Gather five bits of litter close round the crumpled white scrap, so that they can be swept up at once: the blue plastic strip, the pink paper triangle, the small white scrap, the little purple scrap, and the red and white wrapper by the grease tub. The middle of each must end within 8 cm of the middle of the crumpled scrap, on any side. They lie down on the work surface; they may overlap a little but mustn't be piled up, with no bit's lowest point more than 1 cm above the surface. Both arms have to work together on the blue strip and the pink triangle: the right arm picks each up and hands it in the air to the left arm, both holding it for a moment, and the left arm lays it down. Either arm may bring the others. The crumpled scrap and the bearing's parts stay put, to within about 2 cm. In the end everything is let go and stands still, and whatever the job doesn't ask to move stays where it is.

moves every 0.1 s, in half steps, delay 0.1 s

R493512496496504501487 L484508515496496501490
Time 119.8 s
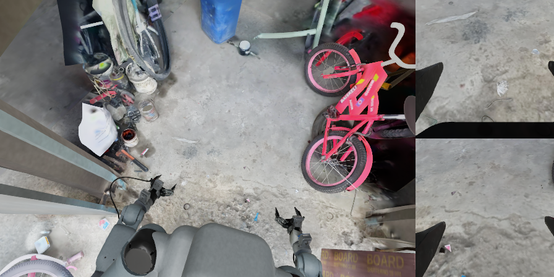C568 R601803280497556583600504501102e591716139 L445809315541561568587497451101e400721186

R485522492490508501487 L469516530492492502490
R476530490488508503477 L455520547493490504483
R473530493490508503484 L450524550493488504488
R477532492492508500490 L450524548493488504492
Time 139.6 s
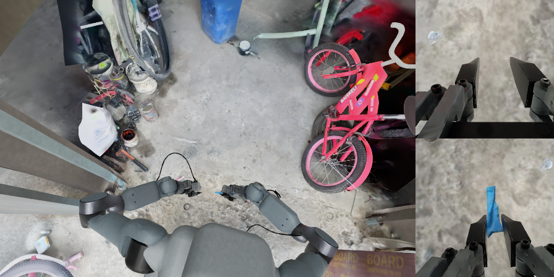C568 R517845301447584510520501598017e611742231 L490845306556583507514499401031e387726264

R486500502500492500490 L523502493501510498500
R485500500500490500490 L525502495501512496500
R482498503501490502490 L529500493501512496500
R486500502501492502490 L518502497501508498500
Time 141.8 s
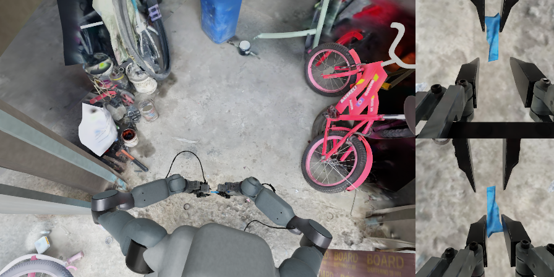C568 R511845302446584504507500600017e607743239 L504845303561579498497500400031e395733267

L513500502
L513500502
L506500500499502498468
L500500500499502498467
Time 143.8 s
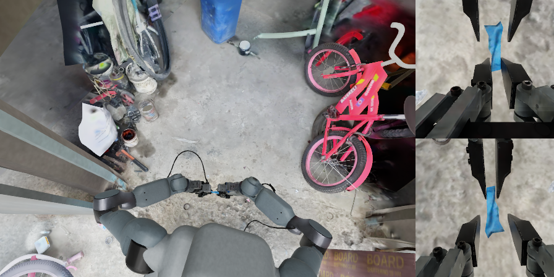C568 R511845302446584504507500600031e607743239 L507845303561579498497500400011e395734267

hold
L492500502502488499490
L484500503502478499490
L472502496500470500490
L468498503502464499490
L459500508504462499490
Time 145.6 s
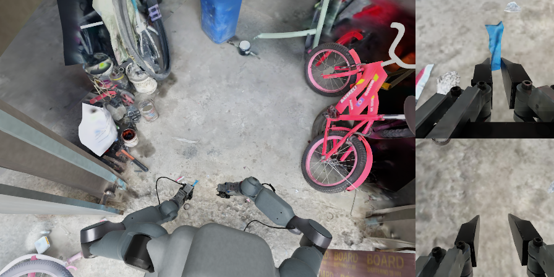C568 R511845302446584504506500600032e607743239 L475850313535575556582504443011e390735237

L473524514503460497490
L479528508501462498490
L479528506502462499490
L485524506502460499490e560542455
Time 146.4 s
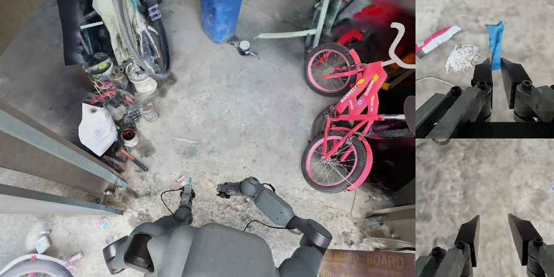C568 R511845302446584504506500600032e607743239 L469860315500573569600502497011e410751221

L499514502
L492512502
L499508502
R510500499 L502504501502500499514
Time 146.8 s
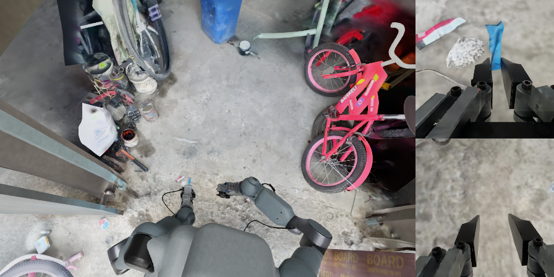C568 R511845302446584504506500600032e608743239 L468863315497573569600502502011e414753221

R520500498 L502500501502500499511
R533498499500508500500 L502494499500500500509
R535496498501516502500 L502486501
R544498495501522502500 L507478502498510501500
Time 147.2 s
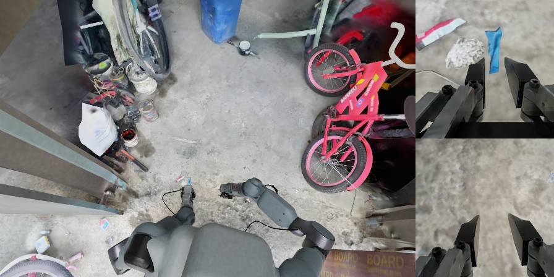C568 R516846301446584506510500599032e610742236 L468862315497572569600502502020e413752221

R550498493499524502500 L507474504498522501500
R556498492499526502500 L515470508498532501500
R557498494501526502500 L524468510497538503500
R557498489501526502494 L532470516497538503506
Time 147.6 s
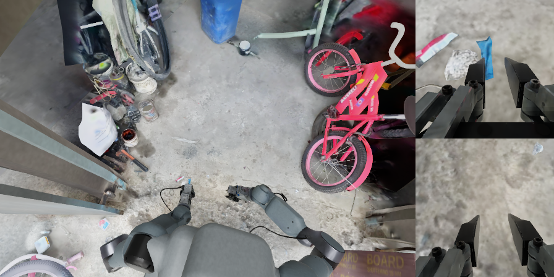C568 R527846300447583515528500596032e616740226 L470858316508574567599503485020e406749225

R555498490501526502494 L540470522496538501506
R557502489501526502493 L544476522496538501507
R555502490501526502500 L543478525499538502505e481488543
R557504489501528502495 L544486522497538503506e488492545
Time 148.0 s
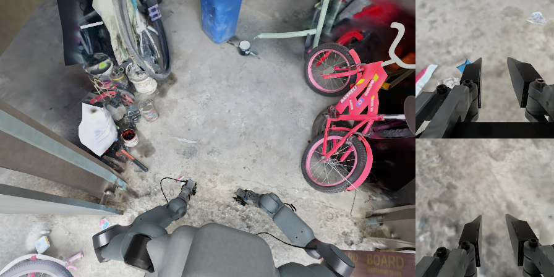C568 R538847298450583524543501590027e620737216 L476854319523576560592504461026e399744233

R555506490501526502500e506492444 L542490523496538501505
R555510488501526502495e503494447 L541494527497538503507
R555510490502528501500 L537500525497538505505
R555516488501526502500 L540504524497538503500
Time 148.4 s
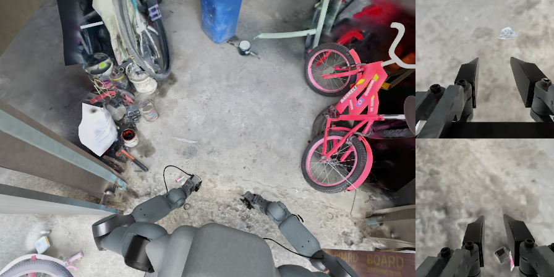C568 R549849295454583533560501580022e622736205 L486852324537579550577503437032e397743243

R552520487501526502500 L537510525497538503500
R534514494500516500500 L518508518499522502500
R527518494500512500500 L511510516499518502500
R527518500502516501500 L518516505497524503500
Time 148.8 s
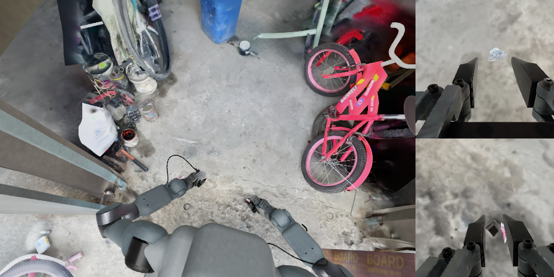C568 R560853293460582540573501569020e622734198 L494853328547580537559502419035e399742255

R527524494500518500500 L518514518499522502500
R512512499500510500500 L514508511498512501500
R506510505501508502500 L507512504499510502500
R506514507501508502500 L506514500499512502500
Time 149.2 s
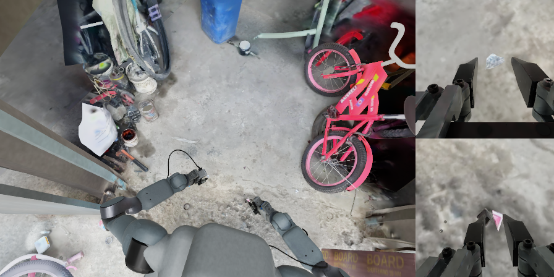C568 R564856291464583543578501562020e621735196 L497855330550581530549502413035e402742261

R505516503501508502500 L507512504498512501500
R503512503502508501500 L506510505498510501500
R503512503502508499500 L505512503500508500500
R501512502500508500500 L506512500500510500500
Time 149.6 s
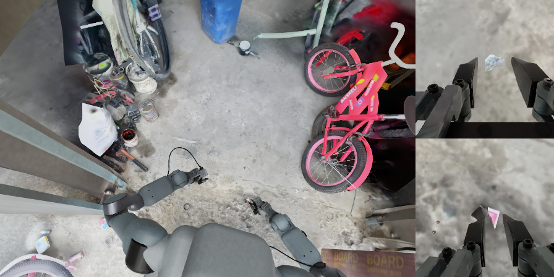C568 R565860292466582546582501558020e619737195 L498857331552582525541501409035e404743265

R501510504501508502500 L504512501498510501500
R503508503 L504506505498506501500
R501502504 L502502501
R500498506
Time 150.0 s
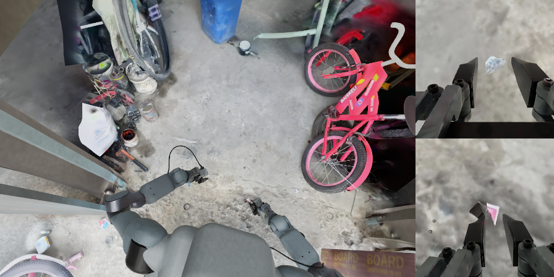C568 R566862291468582547584502554020e618738194 L499859331553582521537500407035e405743267

R498496507 L501502498
R498496507
R498496507
R497498505
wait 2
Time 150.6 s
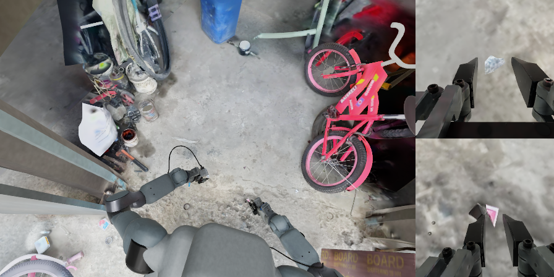C568 R566862292468582547584502554020e618738195 L499859331553582521536500407035e406743267

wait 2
R504506499 L502506499
R505512496 L502512499
R505512494 L502510499
R501512496 L498510501
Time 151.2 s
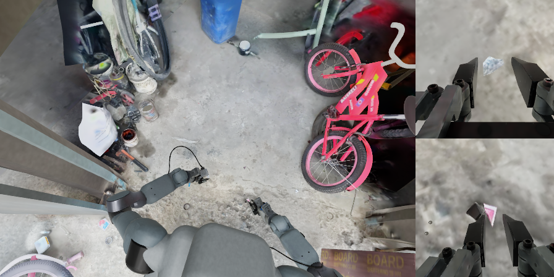C568 R566863292468582548584502554020e617739195 L499861331553582521536500407035e406744267

R499514496 L501510502
R499512496 L500508500
R499508496 L500504500
R497506497 L498504501
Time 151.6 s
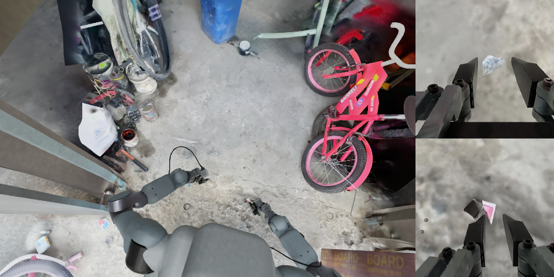C568 R567865292468582548584502553020e616740195 L499862331553582521536500407035e407744267

R497506497 L500504500
R497506497 L500504500
R499506496 L500504500
R497504497
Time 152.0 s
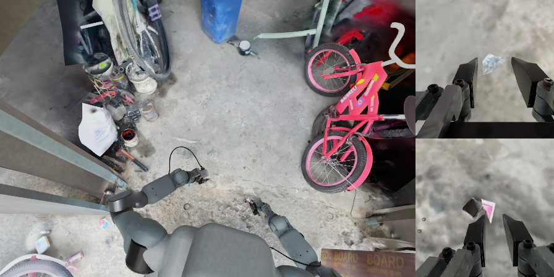C568 R567866292468582548584502553020e616740195 L499863331553582521536500407035e408745267

R497506497
R497504497
R496504495
R498504494
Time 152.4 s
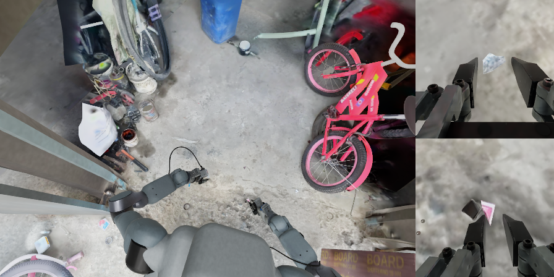C568 R567866292468581548584501554020e616740196 L499863331553582521536500407035e408745267

R498504494
R498504494
R498504494
R498504494
R498504494
R496506493 L498502501
R493506492 L498504501
R493506492498500501495 L498504501500500500495
R495506489498500501495 L500502500500500500495
R497506490498500501494 L499502498500500500494
R497506490498500501494 L499502498500500500494
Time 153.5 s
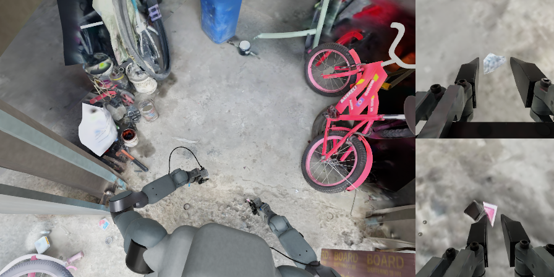C568 R566866292468581548584502554016e616740196 L499864331553582521536500407032e408745267

R500506492498500501495 L498502499501500502494
R500506492498500501495 L498500501501500502494
R502506493498500499495 L498500501500500500494
R504506493498500499495 L498502501500500500494
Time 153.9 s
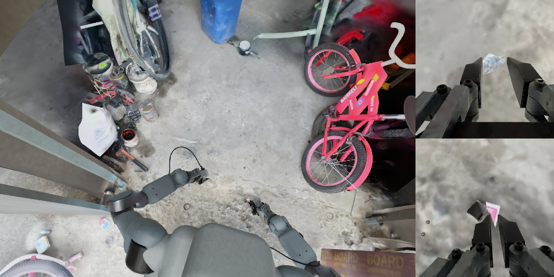C568 R565866292467581548584502554008e615741196 L499864331553582521536500407025e408745267

R505506494498500499495 L498502501500500500494
R505506494499500498495 L498500501500500500494
R505506494499500498495 L498500499500500500495
R505506494498500499507 L500500500500500500495
